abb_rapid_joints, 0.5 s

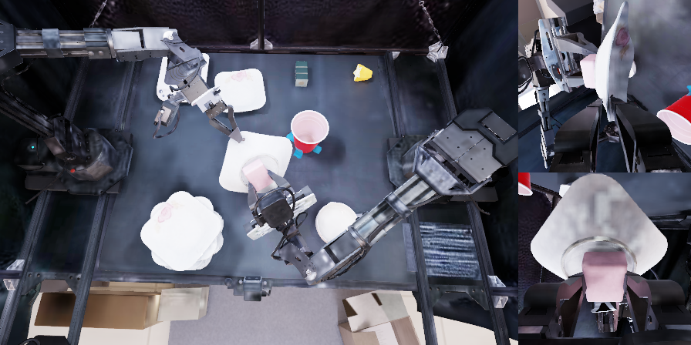R joints 39 28 -2 -75 94 106, -107 -12 210, 86 46 -20, -50 84 -21, 35. L joints 19 -4 21 -62 61 -159, -32 37 254, -64 -56 -53, 59 9 -80, 7. Camera -314 -22 805, 35 2 -94, 3 -100 -1
T_ROB_R: MoveAbsJ [39.0,27.6,-2.0,-74.5,94.4,106.0], vmax, fine, tool0;
T_ROB_R: g_MoveTo 35.2;
T_ROB_L: MoveAbsJ [19.3,-4.3,20.9,-61.8,61.4,-158.9], vmax, fine, tool0;
T_ROB_L: g_MoveTo 7.3;

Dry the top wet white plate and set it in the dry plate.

T_ROB_R: MoveAbsJ [39.0,22.5,6.5,-74.3,93.6,109.0], vmax, fine, tool0;
T_ROB_R: g_MoveTo 0.0;
T_ROB_L: MoveAbsJ [19.1,-4.3,20.9,-61.8,61.3,-158.9], vmax, fine, tool0;
T_ROB_L: g_MoveTo 0.0;
